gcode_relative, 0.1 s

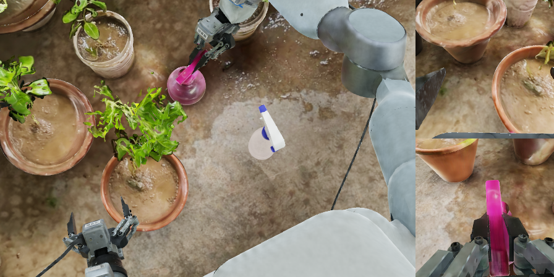R 486 -99 164, -27 74 -61, 94 34 -1, 13. L 299 209 233, 81 -13 -58, -16 -99 0, 101. Camera 124 46 1460, 16 -8 -98, -46 -89 0

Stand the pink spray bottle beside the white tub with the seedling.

T1 G91 G1 X-0.3 Y-0.2 Z9.4 A0.0 B0.0 C0.0 S0.5
